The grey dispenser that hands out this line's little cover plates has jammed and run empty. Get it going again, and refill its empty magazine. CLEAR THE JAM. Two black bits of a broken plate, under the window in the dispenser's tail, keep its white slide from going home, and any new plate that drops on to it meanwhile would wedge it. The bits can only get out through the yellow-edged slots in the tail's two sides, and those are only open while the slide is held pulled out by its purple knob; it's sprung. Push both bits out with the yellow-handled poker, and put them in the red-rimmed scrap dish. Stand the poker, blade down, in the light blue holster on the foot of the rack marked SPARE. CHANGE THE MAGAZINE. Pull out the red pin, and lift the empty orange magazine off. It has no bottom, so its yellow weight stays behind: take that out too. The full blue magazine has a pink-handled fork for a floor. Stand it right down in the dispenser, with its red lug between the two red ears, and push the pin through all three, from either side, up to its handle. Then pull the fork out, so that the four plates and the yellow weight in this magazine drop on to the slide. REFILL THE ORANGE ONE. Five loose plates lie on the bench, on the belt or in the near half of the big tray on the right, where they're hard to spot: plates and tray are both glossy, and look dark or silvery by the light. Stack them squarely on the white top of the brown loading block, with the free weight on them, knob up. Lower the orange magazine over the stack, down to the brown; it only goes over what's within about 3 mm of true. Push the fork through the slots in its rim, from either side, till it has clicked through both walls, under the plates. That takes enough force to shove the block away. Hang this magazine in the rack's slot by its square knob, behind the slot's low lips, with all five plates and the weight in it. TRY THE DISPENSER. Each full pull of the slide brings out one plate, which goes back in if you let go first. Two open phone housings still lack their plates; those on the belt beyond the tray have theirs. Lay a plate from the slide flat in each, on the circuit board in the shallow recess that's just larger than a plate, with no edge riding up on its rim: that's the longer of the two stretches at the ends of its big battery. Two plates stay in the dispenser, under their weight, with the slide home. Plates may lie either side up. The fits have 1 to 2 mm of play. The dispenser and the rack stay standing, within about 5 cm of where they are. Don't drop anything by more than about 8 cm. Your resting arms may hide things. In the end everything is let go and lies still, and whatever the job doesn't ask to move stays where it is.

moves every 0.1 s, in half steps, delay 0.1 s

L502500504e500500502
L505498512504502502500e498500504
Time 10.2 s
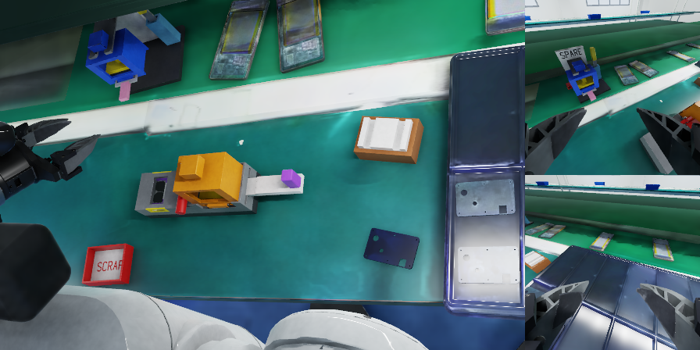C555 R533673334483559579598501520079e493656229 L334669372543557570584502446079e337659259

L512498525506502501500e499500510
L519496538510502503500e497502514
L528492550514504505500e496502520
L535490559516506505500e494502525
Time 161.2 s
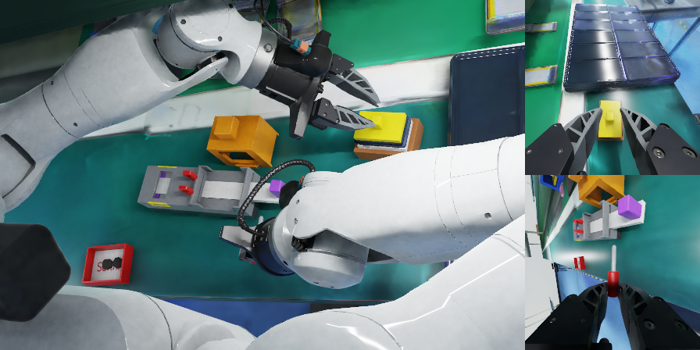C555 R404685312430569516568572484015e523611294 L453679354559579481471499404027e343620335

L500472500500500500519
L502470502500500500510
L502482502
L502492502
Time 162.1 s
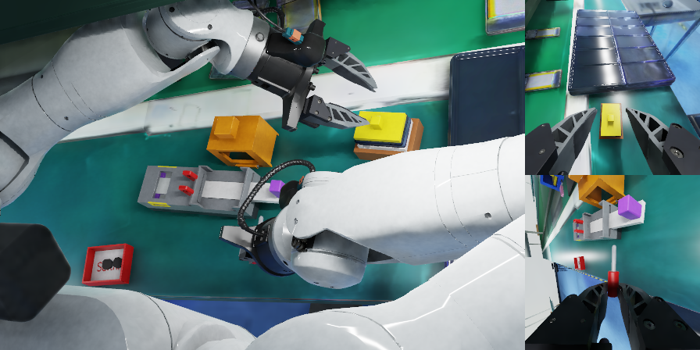C555 R404685312430569516568572484015e523611294 L453674355560578482472500404045e342618335

L491508535502482480500e464516477
L486506545502476474500e457520470
L475506560504468472500e449520462
L460504574505462469500e444518455
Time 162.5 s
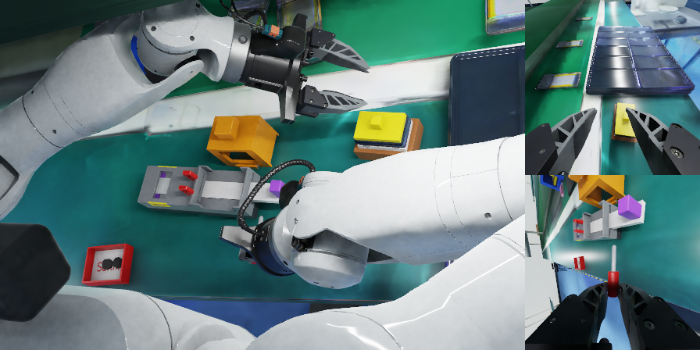C555 R404685312430569516568572484015e523611294 L451674366575566497490506401045e333621328

L443500585505454467500e439516447
L418498596505446465500e435510442
L395496602507440467500e434502438
L365496604508434471500e436496435
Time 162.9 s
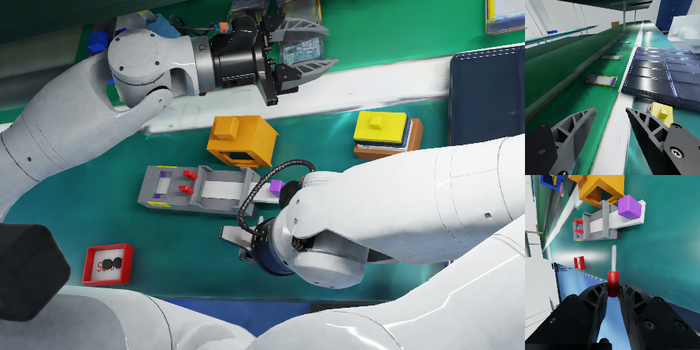C555 R404685312430569516568572484015e523611294 L435672387584544531530510405045e320623318

L338494601508430473500e440488433
L313496591508428477500e444480435
L296496576508428481500e448472438
L284494559507428485500e455466442
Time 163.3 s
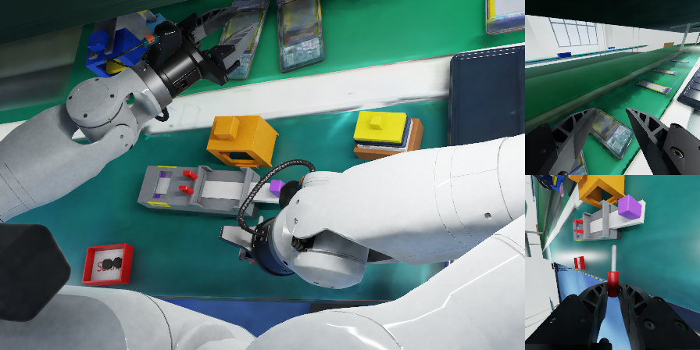C555 R404685312430569516568572484015e523611294 L398669407562526574575506434045e309619305

L283492539507430489500e461462447
L293490520507436491500e468462455
L310492505505444493500e475462462
L333490493504452496500e479464468
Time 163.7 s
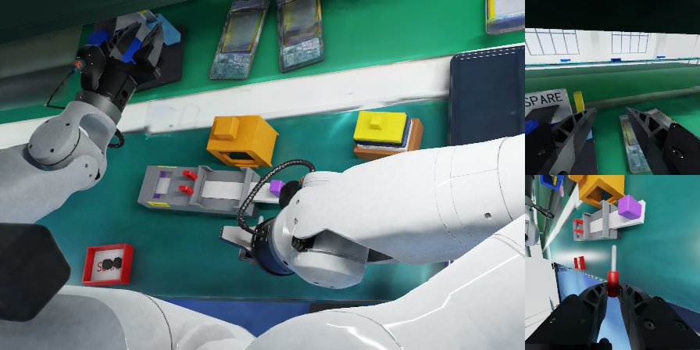C555 R404685312430569516568572484015e523611294 L360667413527519594596502472045e303613296

L364488488504460498500e486470475
L402490486504470498500e491478485
L445496489502484498500e495486490
L479502494e498494496
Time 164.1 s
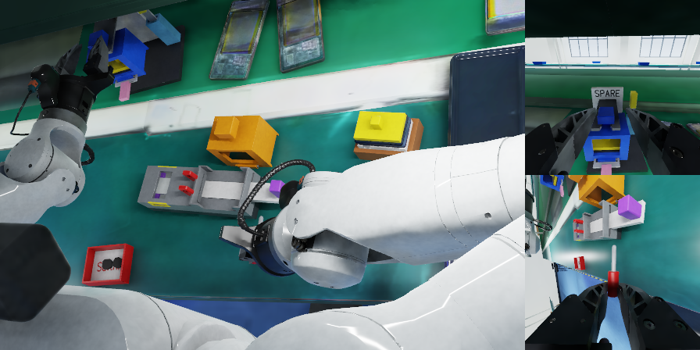C555 R404685312430569516568572484015e523611294 L334665411502516599600500498045e300607292

hold
hold
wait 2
L501510506
L501520512
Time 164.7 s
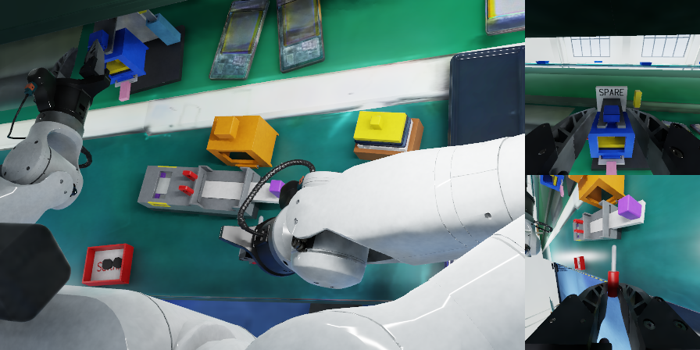C555 R404685312430569516568572484015e523611294 L333665411501516599600500499045e300607292

L501526514
L499526514
L500518520
L500510526
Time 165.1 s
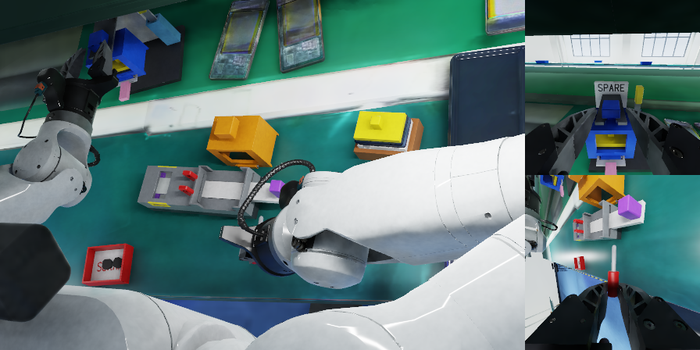C555 R404685312430569516568572484015e523611294 L333670414501516599600500499045e301612294

L499504530
L499502530
L498500520
L499500512
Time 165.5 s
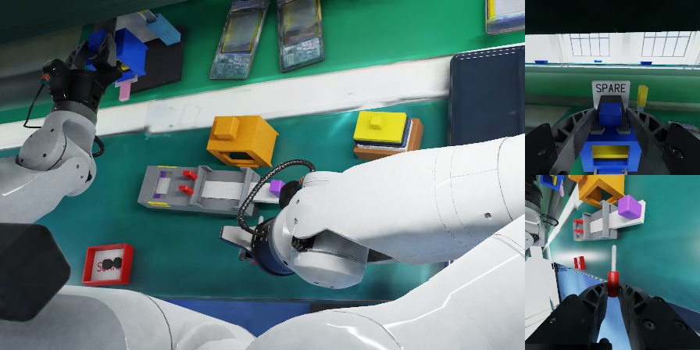C555 R404685312430569516568572484015e523611294 L333671419501516599600500499045e303615296

L498500504
hold
L500500502500500500460
L500500502500500500460
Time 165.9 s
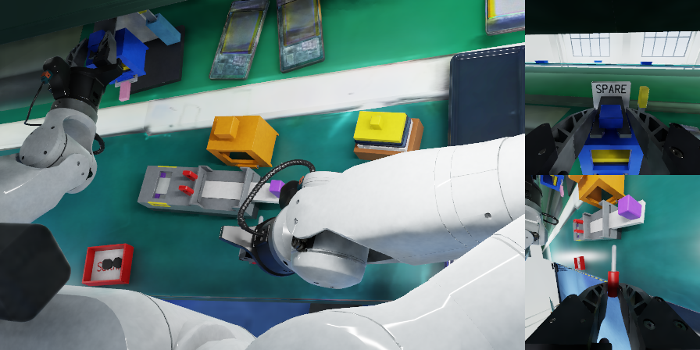C555 R404685312430569516568572484015e523611294 L333671420501516599600500499038e303615296

L500500502500498500468
L500500500500500500470
L500500500500500500470
L500500500500500502470
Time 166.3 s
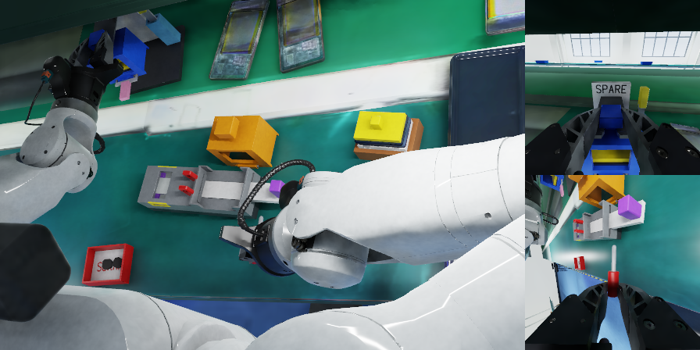C555 R404685312430569516568572484015e523611294 L333671420501516599600500499030e303616296

L498494500
L500488500
L500488500
L500490502
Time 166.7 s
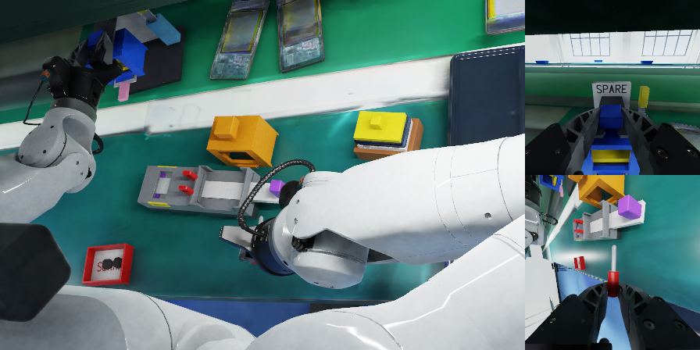C555 R404685312430569516568572484015e523611294 L333671420501517599600501499030e303615296

L501494490
L500494478
L502498472
L502500474
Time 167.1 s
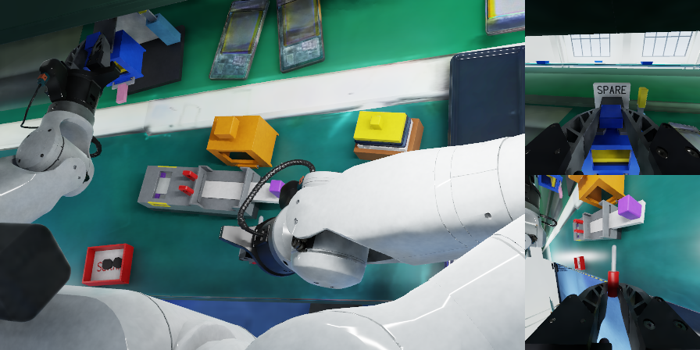C555 R404685312430569516568572484015e523611294 L333670417501516599600501499030e302613295

L502500480
L500498482
L500498482
L500498482
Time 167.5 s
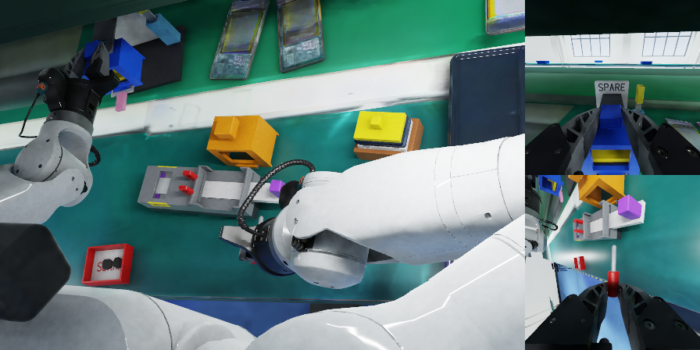C555 R404685312430569516568572484015e523611294 L333670413500516599600501499030e301611293

L503500484
L503498486
L503498486
L501498488
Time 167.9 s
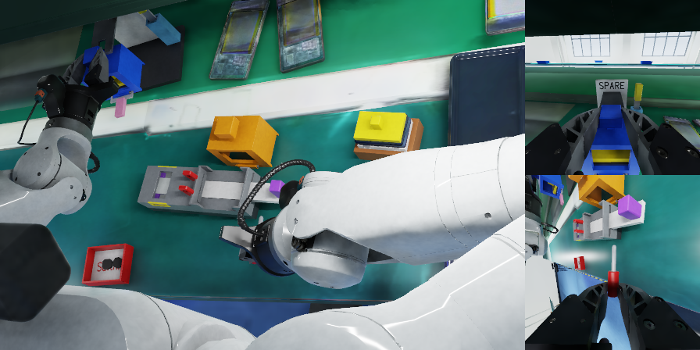C555 R404685312430569516568572484015e523611294 L333670410501516599600501499030e300609292

L501500490
L501498490
L501498492
L501498492
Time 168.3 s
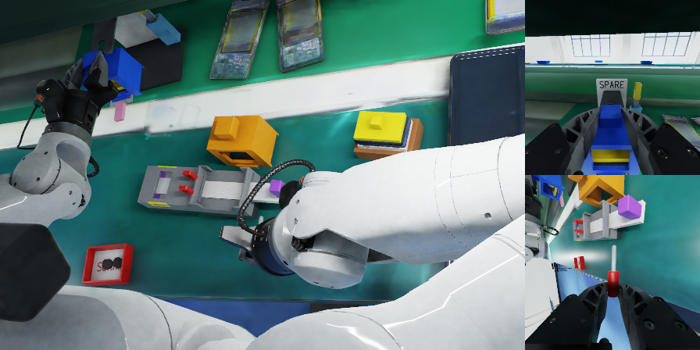C555 R404685312430569516568572484015e523611294 L333670408501516599600501499030e300608292

L501498492
L501498490
L501498490
L501498490
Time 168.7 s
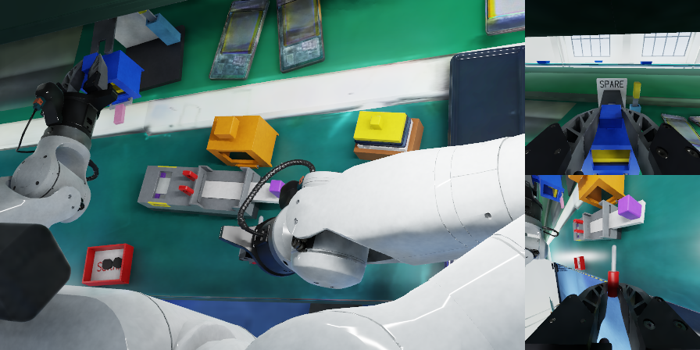C555 R404685312430569516568572484015e523611294 L333670407501516599600501499030e300608291

L501498490
L501498488
L501500490
L501500494
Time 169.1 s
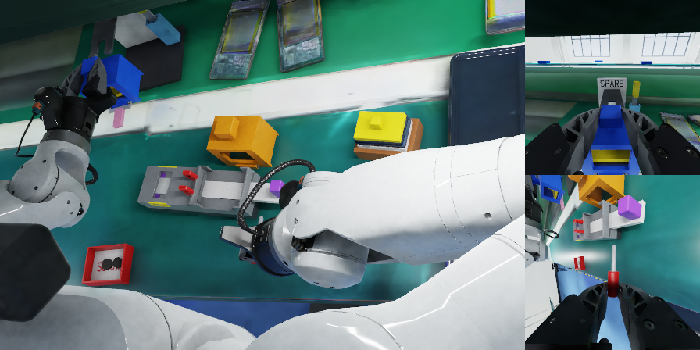C555 R404685312430569516568572484015e523611294 L333670405501516599600501499030e299607290

hold
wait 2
L509498493e500498498
L534502475500506502490e500498496
L568504450498512504490e497494494
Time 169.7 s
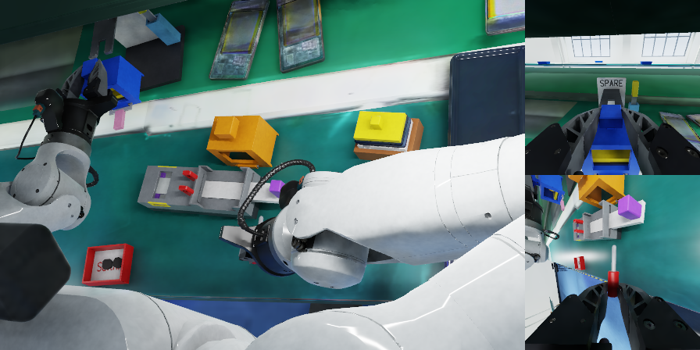C555 R404685312430569516568572484015e523611294 L335670402502516599600502498030e299606290

L596500427499516506490e497492492
L614492408501520506490e497492492
L621478393502520502490e497490490
L617462387504518496490e495488490
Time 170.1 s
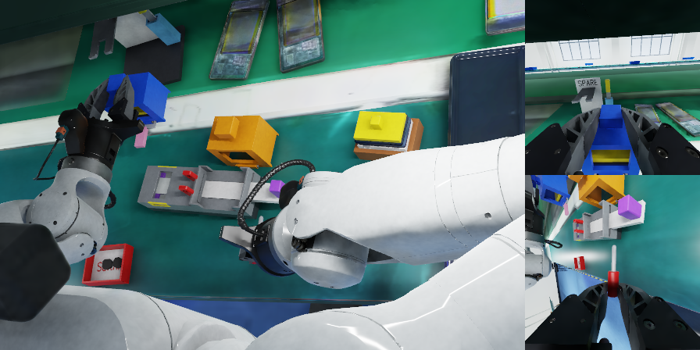C555 R404685312430569516568572484015e523611294 L356667385513514598599507486030e298604289

L609446390505516492490e497488490
L592436400505512490490e497488492
L571434415505510490490e497490492
L551444435505506490490e497492494
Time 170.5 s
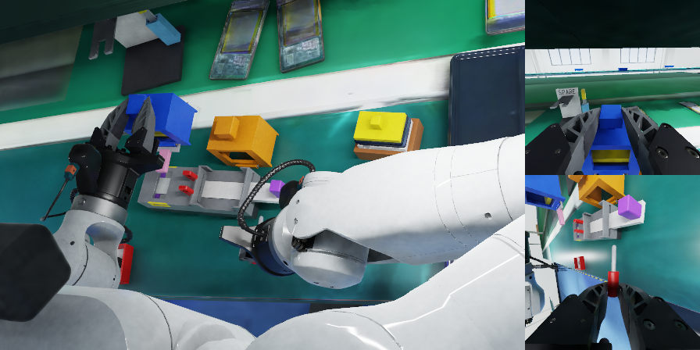C555 R404685312430569516568572484015e523611294 L373655368522508597598502478030e298603287

L529466461503502492490e500498498
L513488485e500500498
L504498496
hold
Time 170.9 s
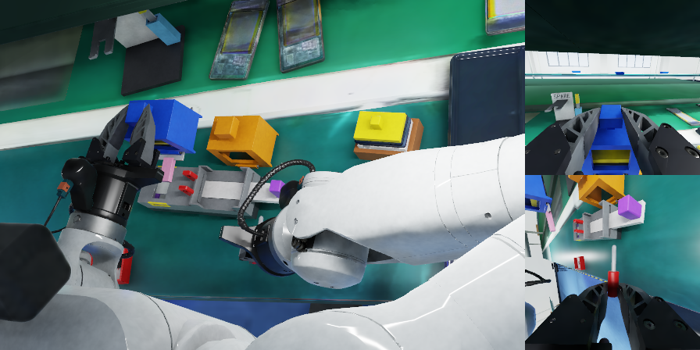C555 R404685312430569516568572484015e523611294 L378650361524505597597499476030e298602287

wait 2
L507504493498502500490e500504500
L520520480494502499490e502522500
L533538461490502497490e505546493
L538548449486500495490e507558483
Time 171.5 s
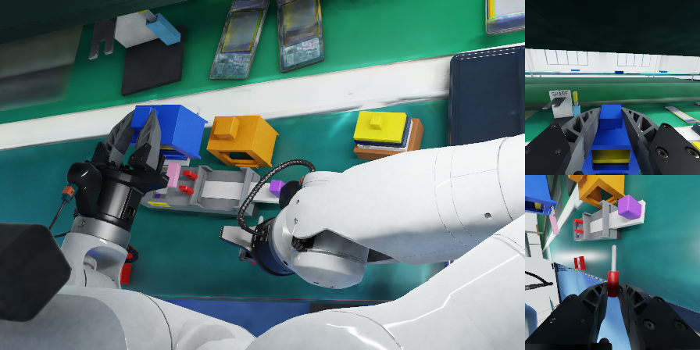C555 R404685312430569516568572484015e523611294 L381652358525507597597498475030e298605286

L529550445484498497490e508558473
L518540450488496497490e507548469
L507526467492496499490e506530477
L503514486e503512490
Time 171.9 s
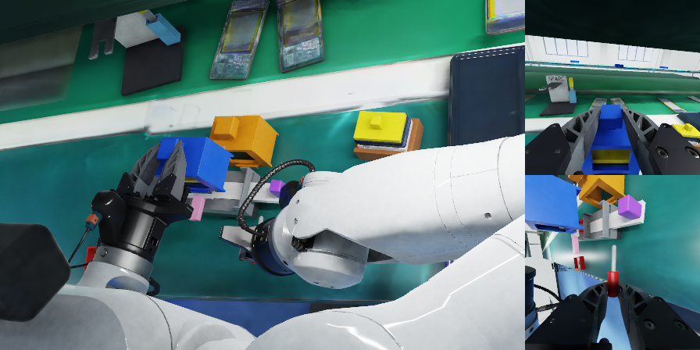C555 R404685312430569516568572484015e523611294 L386660349524515596597493477030e299615282

L500504498
hold
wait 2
L500506500
L500510500
